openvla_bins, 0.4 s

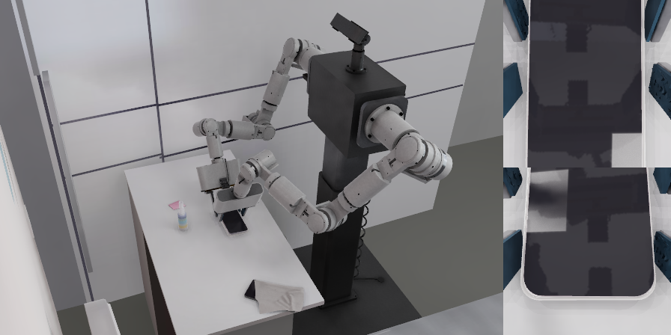R -88 159 2000, 19 98 5, -93 20 -29, 78. L -72 172 1958, -19 50 85, 93 -18 32, 78. Camera 1275, 0 -83 -56

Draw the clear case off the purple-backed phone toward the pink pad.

127 128 129 128 128 128 102 128 129 129 129 128 128 171
